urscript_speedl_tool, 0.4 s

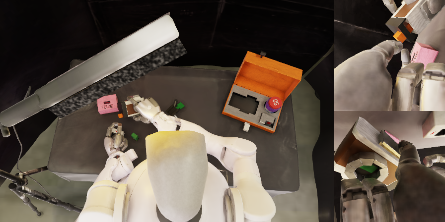R -162 1173 441, -53 79 29, 26 48 -84, 79, tips -49 -59 200, -48 -154 197, -18 -80 97, 2 -80 89, 20 -86 80. L -231 1159 364, 34 -9 94, -57 77 28, 5, tips -34 94 191, -33 107 191, -16 78 99, 5 79 94, 23 83 83. Camera 1272, -1 94 34, 100 1 0

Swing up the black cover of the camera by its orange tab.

speedl(in_tool([0.000, 0.000, 0.000, 0.00, 0.00, 0.00]), a=5) # right
rq_move(77) # right
set_thumb([0.000, 0.000, 0.000]) # right
set_index([0.000, 0.000, 0.000]) # right
set_middle([0.000, 0.000, 0.000]) # right
set_ring([0.000, 0.000, 0.000]) # right
set_little([0.000, 0.000, 0.000]) # right
speedl(in_tool([0.001, 0.003, 0.064, -0.01, -0.02, -0.02]), a=5) # left
rq_move(243) # left
set_thumb([0.000, 0.000, 0.000]) # left
set_index([0.000, 0.000, 0.000]) # left
set_middle([0.000, 0.000, 0.000]) # left
set_ring([0.000, 0.000, 0.000]) # left
set_little([0.000, 0.000, 0.000]) # left
